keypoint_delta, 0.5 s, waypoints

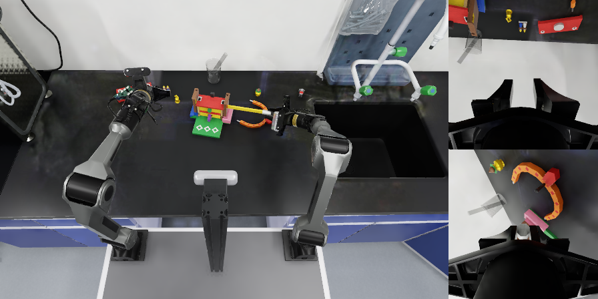R 209 929 714, -66 47 59, -12 71 -70, 18. L -250 738 664, -5 59 81, -100 2 -8, 29. Camera 1038, 2 87 50, 100 -2 0

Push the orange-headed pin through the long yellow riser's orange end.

R403502521498511487502485513 L500500500496500500505500500
